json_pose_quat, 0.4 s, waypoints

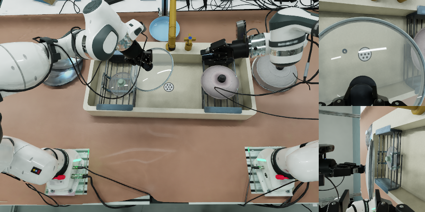R 426 -150 340, 4 94 -34, -1 -34 -94, 42. L 419 98 274, -2 -41 -91, -7 -91 41, 32. Camera -38 30 1035, 32 1 -95, 0 -100 -2
{"right": {"position": [0.426, -0.150, 0.340], "rotation": [0.574, -0.819, 0.017, -0.015], "gripper": 0.042}, "left": {"position": [0.419, 0.098, 0.274], "rotation": [0.211, 0.977, -0.036, -0.004], "gripper": 0.032}}

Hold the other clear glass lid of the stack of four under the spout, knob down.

{"right": {"position": [0.427, -0.150, 0.337], "rotation": [0.574, -0.818, 0.018, -0.014]}, "left": {"position": [0.432, 0.049, 0.279], "rotation": [0.242, 0.970, -0.020, -0.009], "gripper": 0.000}}
